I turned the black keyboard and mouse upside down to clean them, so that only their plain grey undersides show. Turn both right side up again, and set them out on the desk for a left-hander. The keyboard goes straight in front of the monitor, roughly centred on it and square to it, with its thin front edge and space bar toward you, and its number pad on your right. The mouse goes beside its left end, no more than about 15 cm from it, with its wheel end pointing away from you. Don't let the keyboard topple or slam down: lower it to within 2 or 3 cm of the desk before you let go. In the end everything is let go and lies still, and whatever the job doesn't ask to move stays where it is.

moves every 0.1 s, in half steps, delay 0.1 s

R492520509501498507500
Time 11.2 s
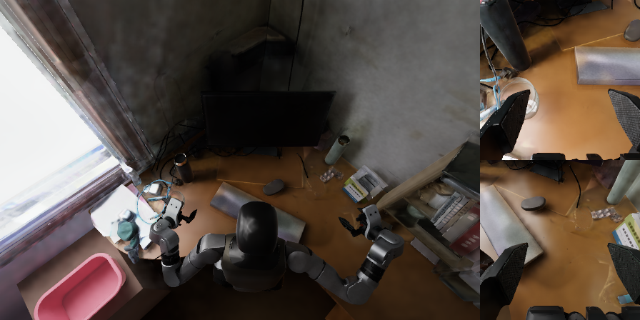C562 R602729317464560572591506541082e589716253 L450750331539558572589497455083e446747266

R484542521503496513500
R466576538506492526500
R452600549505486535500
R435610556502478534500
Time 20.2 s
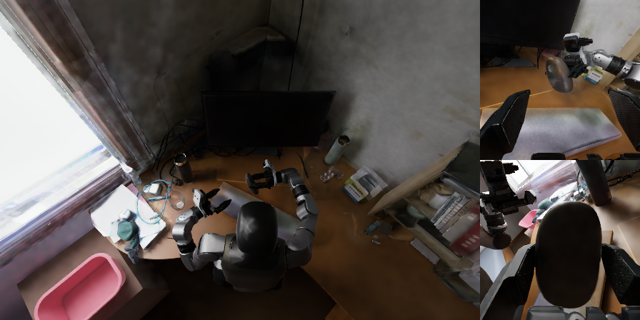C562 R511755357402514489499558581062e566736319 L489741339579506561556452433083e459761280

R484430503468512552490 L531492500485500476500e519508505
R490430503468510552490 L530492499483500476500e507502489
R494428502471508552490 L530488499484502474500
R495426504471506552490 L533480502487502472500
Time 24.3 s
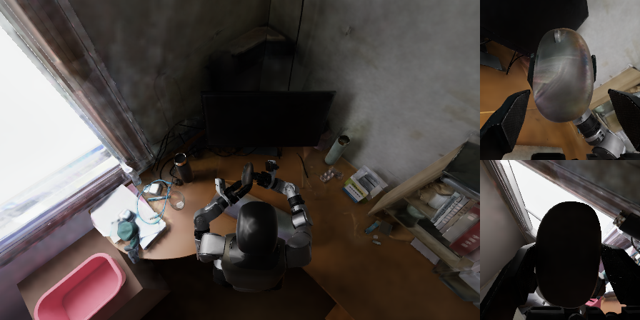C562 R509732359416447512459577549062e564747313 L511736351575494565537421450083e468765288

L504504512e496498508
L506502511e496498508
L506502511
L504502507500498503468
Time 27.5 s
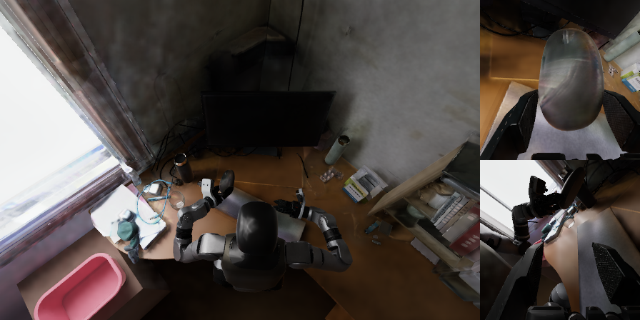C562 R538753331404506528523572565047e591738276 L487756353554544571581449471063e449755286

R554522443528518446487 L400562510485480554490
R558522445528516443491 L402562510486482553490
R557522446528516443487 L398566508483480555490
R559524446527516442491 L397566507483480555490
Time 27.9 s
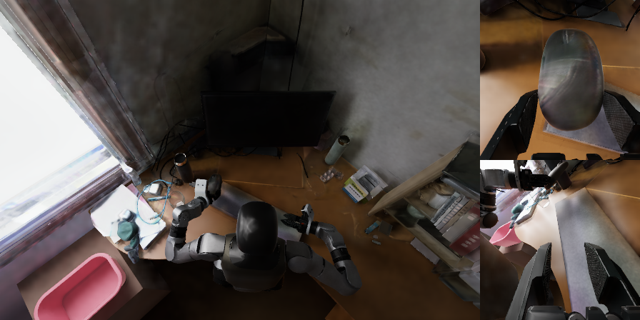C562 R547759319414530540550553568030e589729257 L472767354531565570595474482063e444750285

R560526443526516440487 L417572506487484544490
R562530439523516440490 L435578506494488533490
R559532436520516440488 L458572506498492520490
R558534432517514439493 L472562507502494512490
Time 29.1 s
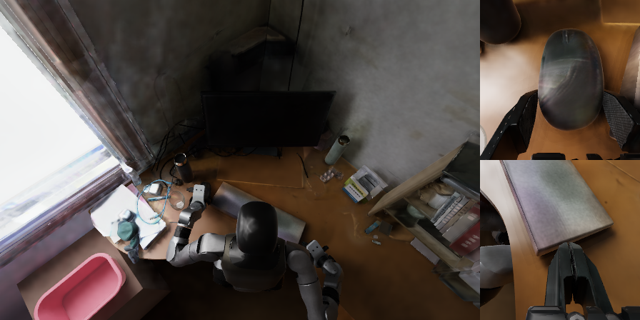C562 R569780299457559568579488560000e566731235 L460789355507575566600498491063e445751283

R503506482492502499500 L488500502
R503506482493504501500 L491496502
R503504487 L494494502
R501502492 L497496503
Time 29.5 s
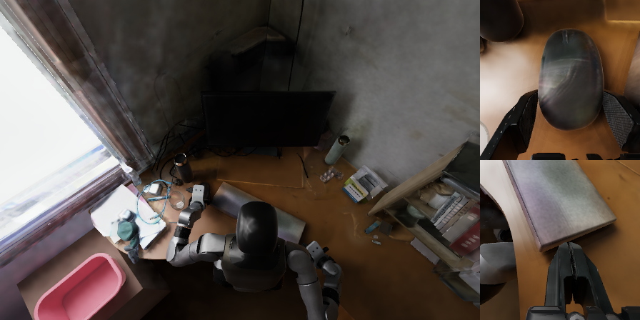C562 R569781298457561567579490560000e566730235 L459790355506575566600499492063e445751283

R501502494
hold
hold
hold
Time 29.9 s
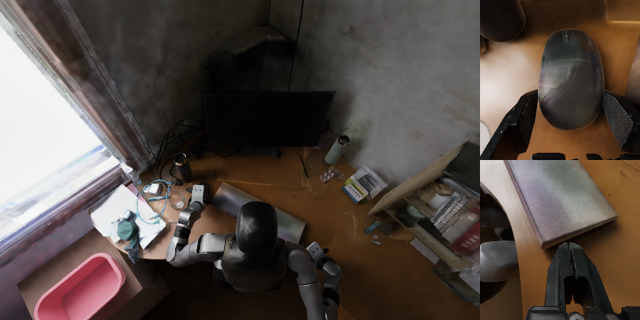C562 R569781297458562567580490559000e566730234 L459790355506575566600499492063e445751283

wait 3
L500500500500500500514
L500500500500500500512
L500500500500500500508
hold
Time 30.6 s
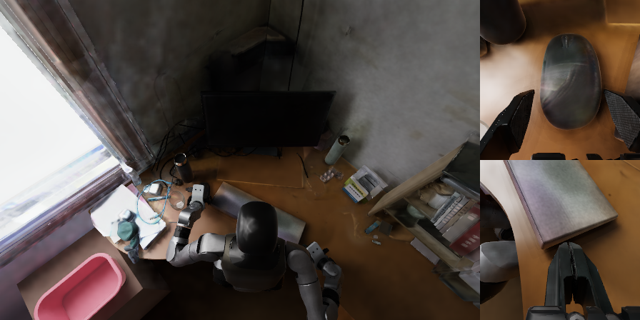C562 R569781297458562567580490559000e565730234 L459789355506575566600499492073e444750282

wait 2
L499470470499504498500
L496436441499506498500
L508440450499526498488
L518458478503542497488
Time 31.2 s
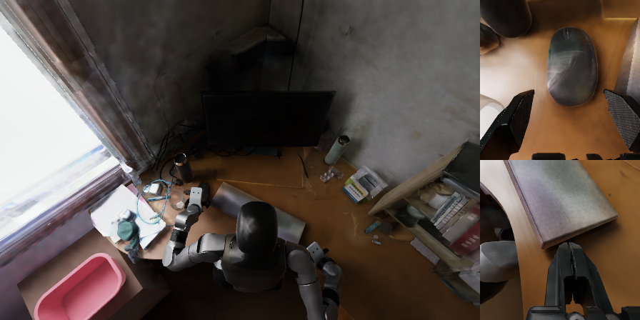C562 R569781297458562567580490559000e565730234 L458784349507575565599500489071e442747279

L520482496503552497482
L515494503503552500487
L515500506502552499482
L514506501500552500488
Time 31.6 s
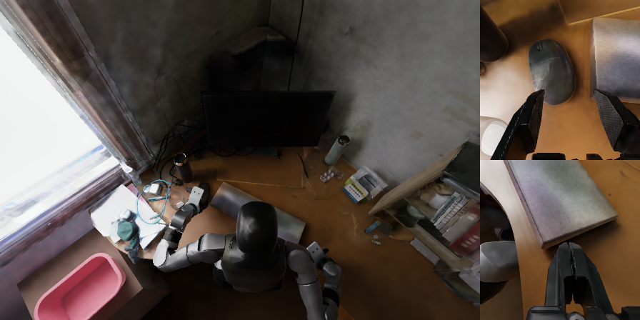C562 R569781297458562567580490559000e565730234 L462779348529574561591499458048e437739278

L511506501500552500483
L513506503500552500488
L511506501500552500482
L510508500498552501487
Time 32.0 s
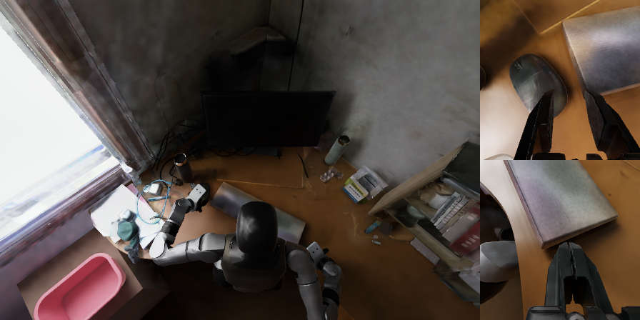C562 R569781297458562567580490559000e565730234 L466779348548573548572498431027e435734283

L509510498500552503485
L507510496500552503490
L504512492497542503488
L499512493497532503493
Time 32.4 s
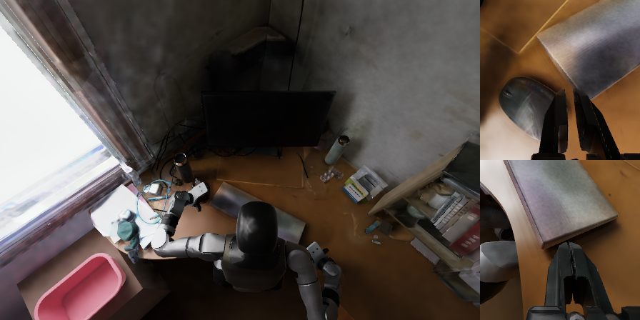C562 R569781297458562567580490559000e565730234 L469779349562572531546499411004e435734290

L498510494497518503500
L495506497498506501500
L494504499
L494502502
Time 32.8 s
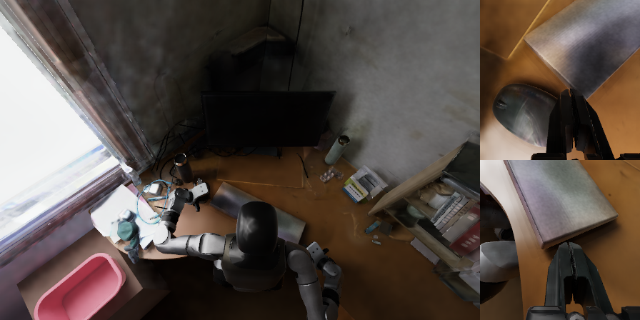C562 R569781297458562567580490559000e565730234 L470780348565573523535498406000e436735293

L494500502
L496500501
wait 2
L497500503
hold
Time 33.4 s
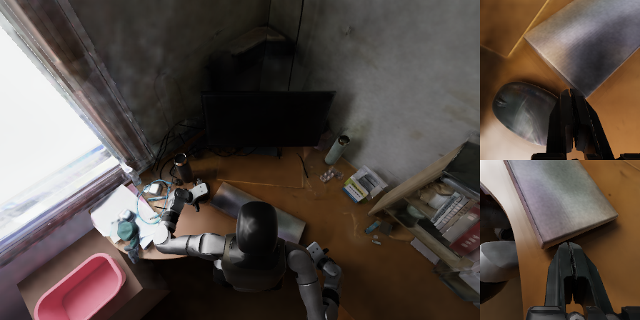C562 R569781297458562567580490559000e565730234 L469780348564573523536498407000e436735293

hold
hold
hold
R498510501 L500510500
R497518503 L500518500
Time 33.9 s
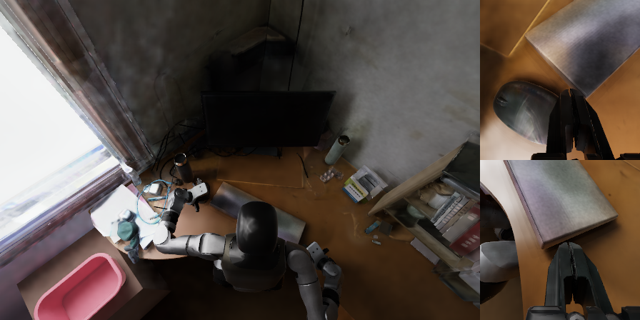C562 R569782297458561567580491559000e565730234 L469780348564573524536498407000e436735293

R496524501 L499524498
R494522499 L497522497
R494520499 L500520497
R493518501 L502520496
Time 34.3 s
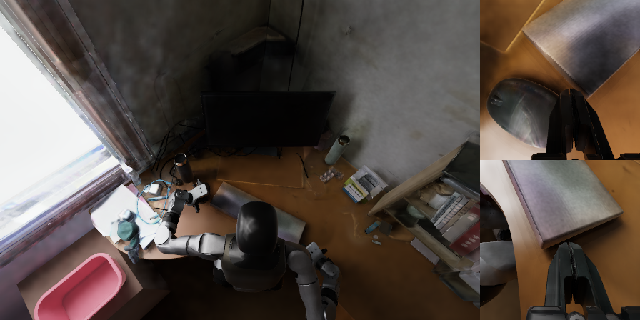C562 R569785297458561567581491559000e565732235 L469784348565573524536498407000e437737293

R493518501 L502520496
R493518501 L500518497
R493516501 L502518499
R496512501 L502512499
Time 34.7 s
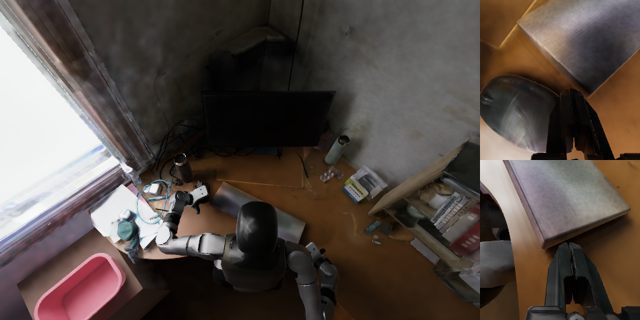C562 R568788298458561567581491558000e565734236 L469787348565573524536498407000e437738293

R494506502 L505506496
R491504502 L508504494
R488502504 L511504494
R488502504 L511502494
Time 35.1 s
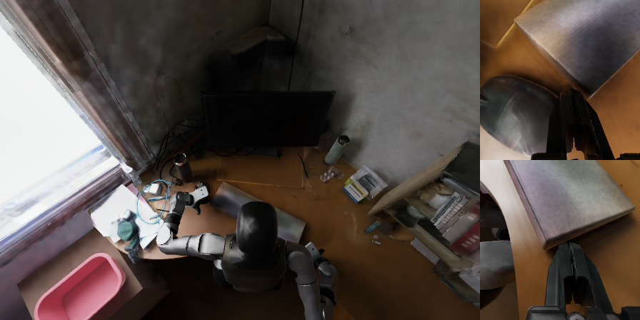C562 R567789298458561567581491558000e564735236 L469788348564573524536499407000e438739292

R488502504 L512502493
R487500506 L512502490
R487500506 L512502490
R485498507502494499500 L517502489
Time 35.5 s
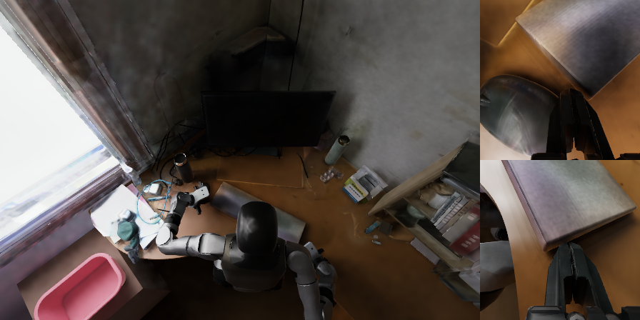C562 R567789298460562567581490557000e564735236 L470788348563574526538500407000e437739292

R481498508503494500500 L518502488497504497500
R479496509503494500500 L521502485497504497500
R478496511503494503500 L523500484496506495500
R476496512503492503500 L526500484495506494500
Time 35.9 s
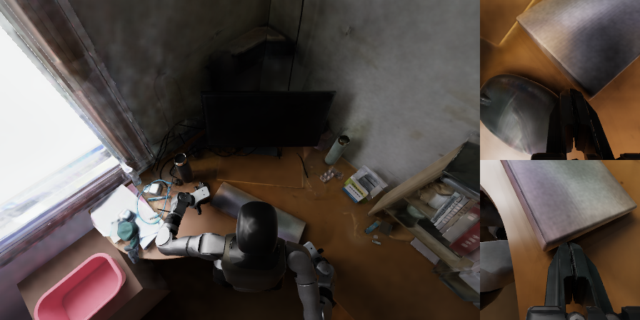C562 R567789298462564567582489557000e564734236 L469788348561575527539502408000e437738292

R473494512505492503500 L529500482495506494500
R472494513505492503500 L529500482496506493500
R472492513505492503500 L529500482495508491500
R472492513505490503500 L529500482495508491500
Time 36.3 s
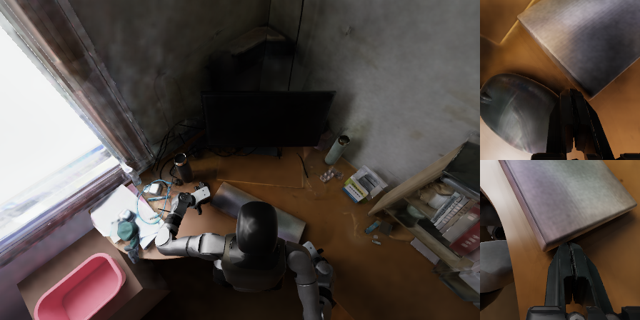C562 R567790298463565567582489555000e563734235 L469788348559576528540503408000e437738291

R473492512507490505500 L529500482495510491500
R473492512507488505500 L529500482495510491500
R473492512505488506500 L529500482494510489500
R473492512505488506500 L529500482494510489500
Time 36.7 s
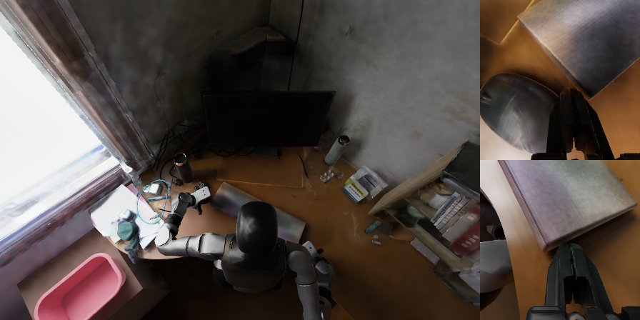C562 R567790298464565567583489555000e563734235 L469788348559576528540503409000e437738291

R473492512507490505500 L529500482495510491500
R473492512507490505500 L529500482497510490500
R473492512507490505500 L529500482497508490500
R473492512507488505500 L529500482495508491500
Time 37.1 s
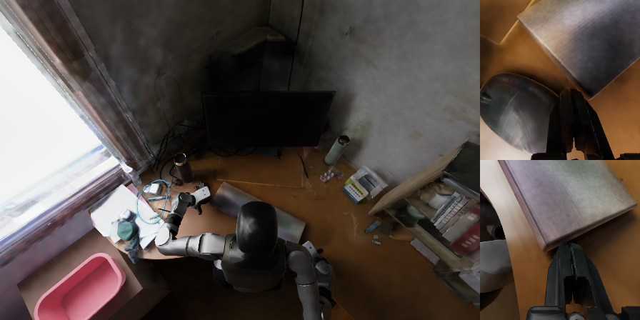C562 R567790298464565567583489555000e563734235 L469788348559576528540503408000e437738291

R478488521507486505500 L528496477497510490500
R483484530505482506500 L528492474497512490500
R486482537505480506500 L530490473498512488500
R490478544508480506500 L530488473498514488500
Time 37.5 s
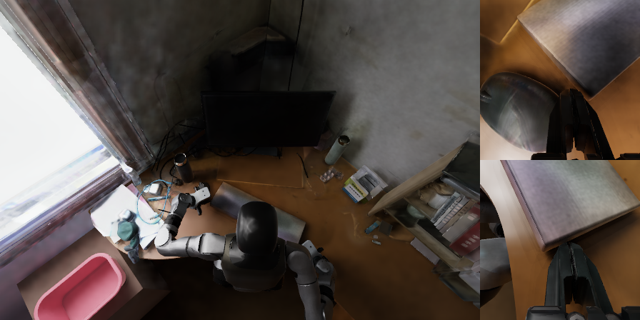C562 R567790299461566564580490559000e565735236 L469788347558576529540503409000e437737290

R490474547511480507500 L533486473501514486500
R485476538511482507500 L534484475501514486500
R484478537509482508500 L537486475501514486500
R483478540509480508500 L538486474501514486500
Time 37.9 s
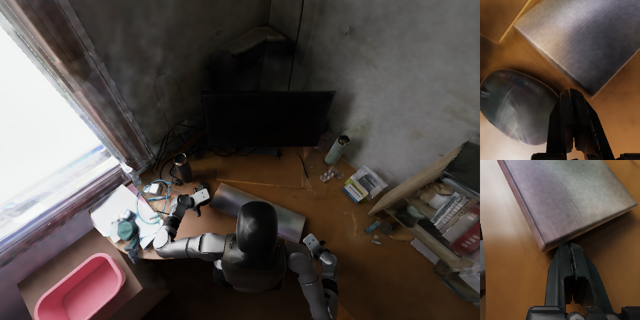C562 R570789305458566562577490563000e571737240 L469787346559575529539505408000e436737289

R486478543509476508500 L537488472501516486500
R484478541509476508500 L537488472500516484500
R481478536509478508500 L538488474500516484500
R479478535509480508500 L538488471501516486500
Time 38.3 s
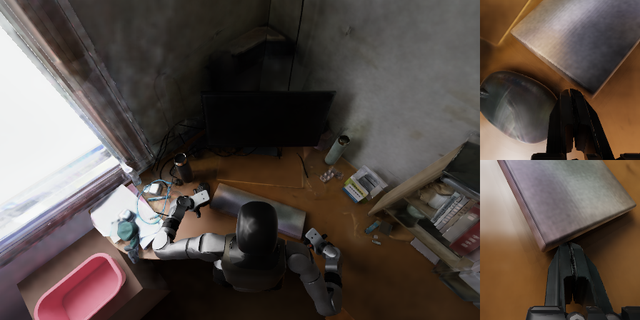C562 R573788311454567559573490568000e576739245 L469786345560574530538507408000e436736287

R481478536509478508500 L538488471501516486500
R480478539509476508500 L540486470501516486500
R480480539508476509500 L541486471501516486500
R477480532508478509500 L541486474501516486500
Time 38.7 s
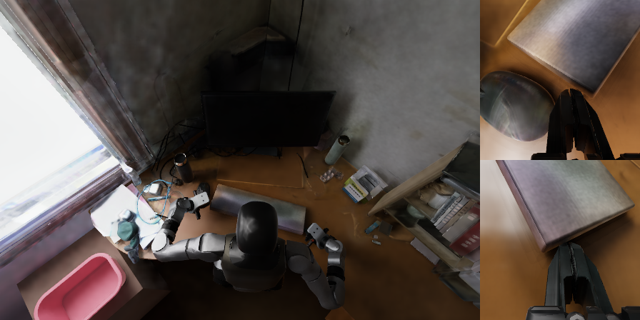C562 R575788315451567557569490571000e579740250 L469786343560574531537508407000e435735286

R477480532508476509500 L541486474503518485500
R477478535508476509500 L543486473504518486500
R478478539508474509500 L543486470504518486500
R476478537509474511500 L543484470504518486500
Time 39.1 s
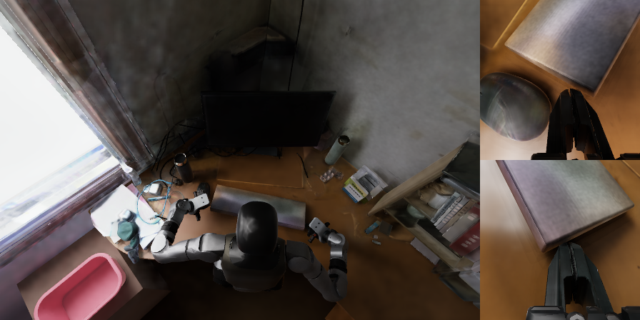C562 R576788320448567553565490575000e583742255 L469786341561573531536510407000e435735284

R474480529509476511500 L543484473504518486500
R474478529509476508500 L542482476504518486500
R476476530509476508500 L544480475506518485500
R478474536509474508500 L544480472506518485500
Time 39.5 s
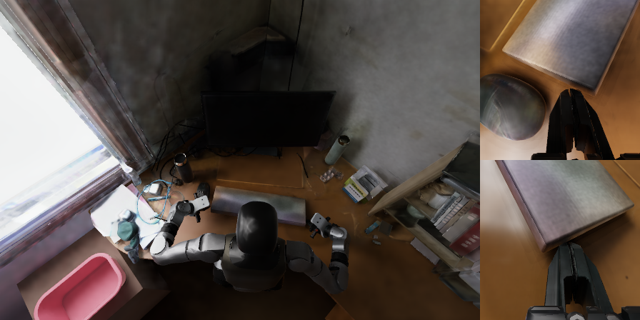C562 R578787325444566550561491579000e585743261 L470786340561572531534511407000e435734283

R473476524508478509500 L544480477504516486500
R470468514512480508500 L543472480507516484500
R468458505516482507500 L540462480509516482500
R467438504526480507500 L540444480518516478500
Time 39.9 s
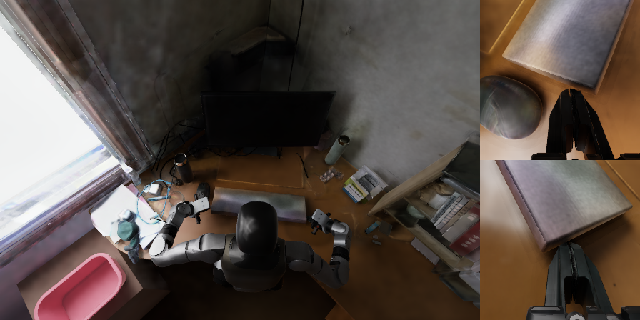C562 R578786327442566548557492581000e586743265 L470785338562572532533513407000e435733281

R468420505533480506500 L543426480525514474500
R471408506539478504500 L544414482531514472500
R471402506542478504500 L544406485536514471500
R470400504542478501500 L543402486538514474500e509502454
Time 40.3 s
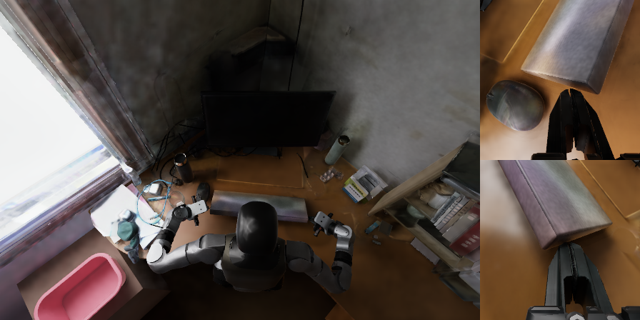C562 R578776326440558555555480581000e586740260 L470776336565563541535523409000e435730274

R468400503542480501500 L541400484538514477500e512504454
R470410504538480500500 L540408483533516481500
R471418506536482499500 L540420480529520484500
R474442503505498519500 L542442481499504470500
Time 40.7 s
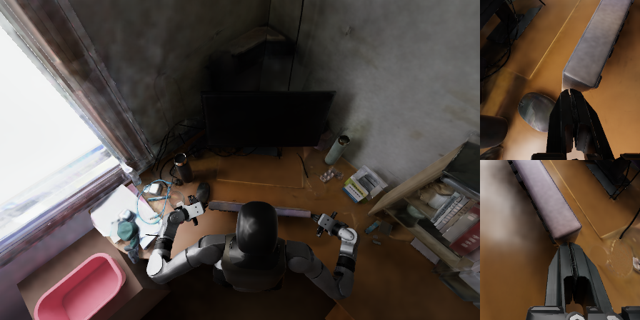C562 R578765325439550561553468579000e585738256 L469766336567553552539535415000e436730268

R474460503476512540500 L540460483466488455500
R474472506457522555500 L540474483444478445500
R473476504453524559500 L539478484439476441500
R471476503453526562500 L539480484436474441500
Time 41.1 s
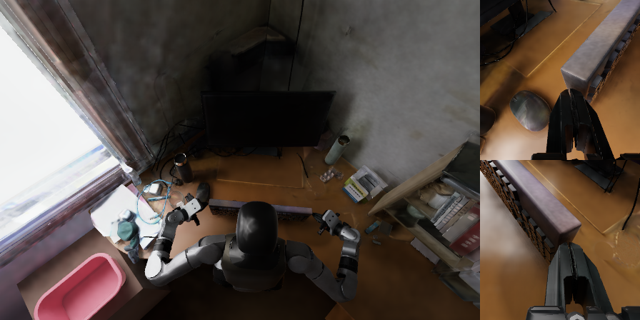C562 R578762325440548564570494571000e587733254 L470762336568549554557510419000e436726266

R470476501453526562500 L537482485435474442500
R468474503471512544500 L536482484457486457500
R468474503492496525500 L536482484480500472500e500502500
R468474503504486512500 L534482482496510483500
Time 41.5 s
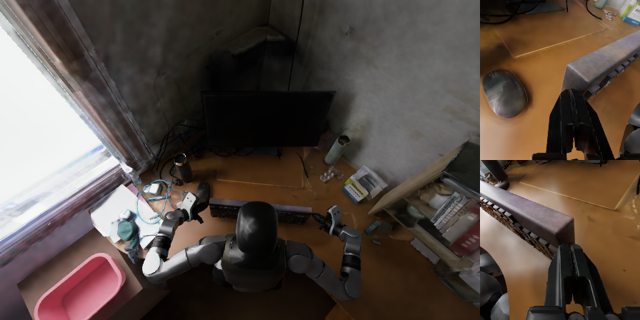C562 R578763325440549564580531551000e588729255 L470762336568549554571473435000e435722268

R468472503508484509500 L534484482499514486500
R470472504509484508500 L534484482500514487500
R470472504509484508500 L534484482500516487500
R470472504509484508500 L534484482500516487500
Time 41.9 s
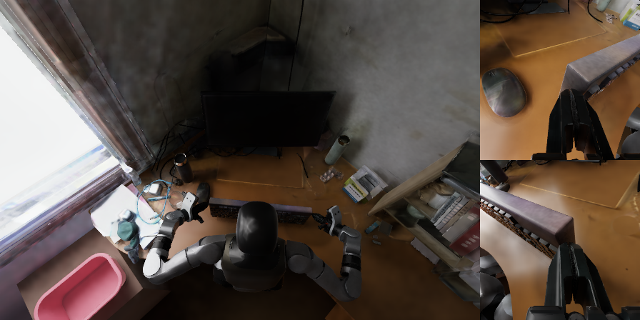C562 R578763325440549564580533550000e589729255 L470761336568549554572471436000e435723267

R470472504509484508500 L536484481500516487500
R470472504509484508500 L534486482500516487500
R470472504509484508500 L534486482500516487500
R468472503509484508500 L534486482500516487500
R468472503509484508500 L535486479498514488500
R468472503509484508500 L535486479498516488500
R469472512519476498500 L535486489510522497500
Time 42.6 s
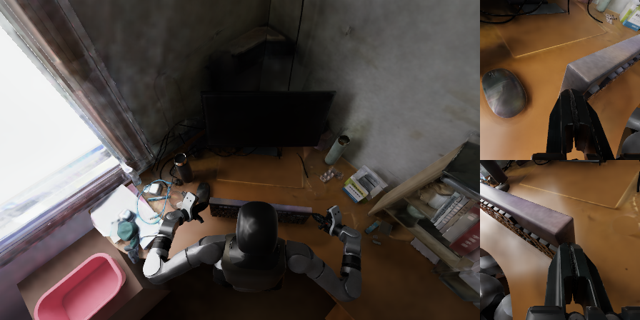C562 R578763325441549564580533550000e589729255 L470761336568549555572471436000e435724268

R470472520528468487500 L537486498523530502500
R470474527532464482500 L538486505526534507500
R473478527529466484500 L539490507523534507500
R473480530527468486500 L539490507519532505500
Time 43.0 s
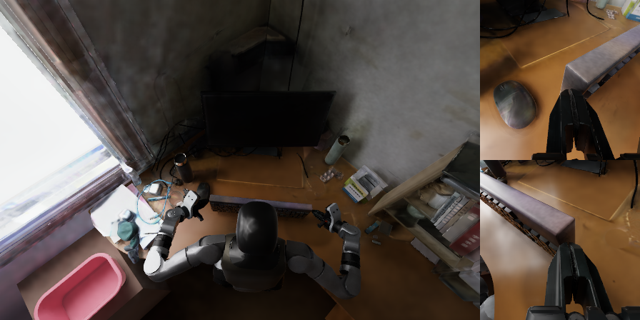C562 R579762329441548565579519558000e589731257 L470761340568548556569485429000e435725270

R471480518519472492500 L539490497512526498500
R470480517516472492500 L536490497512526498500
R469478522518470490500 L538490502514528501500
R471476531524470488500 L539488510518530503500
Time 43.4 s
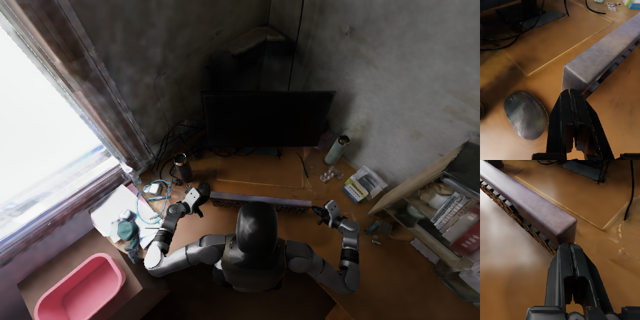C562 R579762334441548565576508564000e590733261 L471761344568548556565496424000e434727274

R472480526522470489500 L538490505514530501500
R472480526522470489500 L538490505516528500500
R473480527521470488500 L539492507517530502500
R473480530523470487500 L540492508518530503500
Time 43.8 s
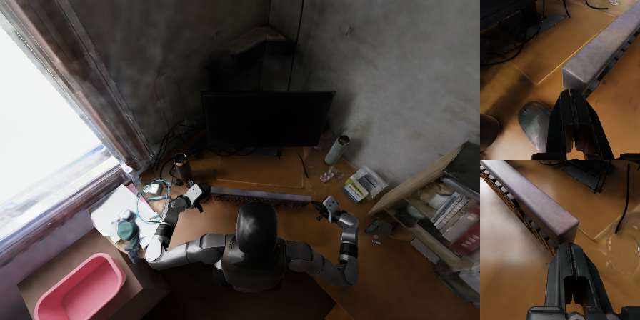C562 R580762339440547565572497569000e591735266 L471762350568548556560507420000e434729279

R472482526521470488500 L539492504515530503500
R472482526524470485500 L538494502517530505500
R472484528526470484500 L538494505521532506500
R471484531527468483500 L538494508523532507500
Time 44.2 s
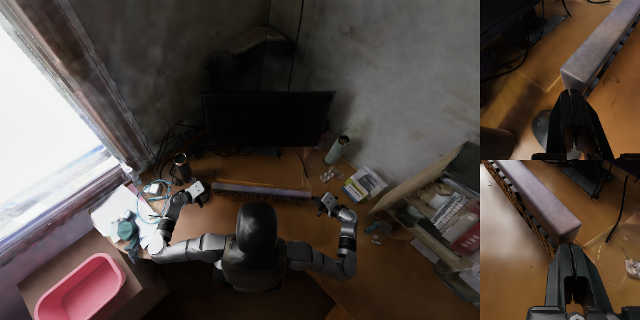C562 R580763344440548564566484573000e591737271 L472762355568548555553519418000e434731284

R472482520521472488500 L539494497517528502500
R473488517526470484500 L538500492519532505500
R473494517532466479500 L537504495529536510500
R471496508527470483500 L537506485525532505500
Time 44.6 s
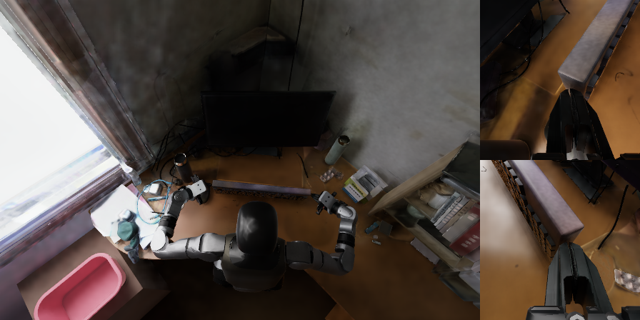C562 R580764348439547564558471576000e591739275 L472764359569548555544532416000e435734288

R471504487515476490500 L536512465511526501500
R471508477507482496500 L535518454502520496500
R472510472502484499500 L532520448495518497500
R471514467497486500500 L531522443492518496500
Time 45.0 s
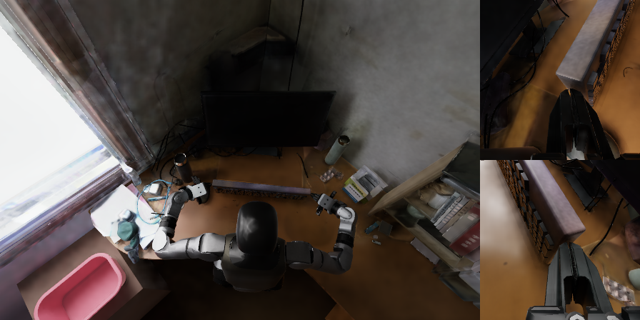C562 R580764348439544566552460575000e590741275 L472764359570544556539542418000e436736287

R470516463493486501500 L530524439487520497500e501506476
R471510467496486501500 L529522440487518497500
R470504476497486500500 L528518449487518497500
R469504481498488501500 L528520452489516499500
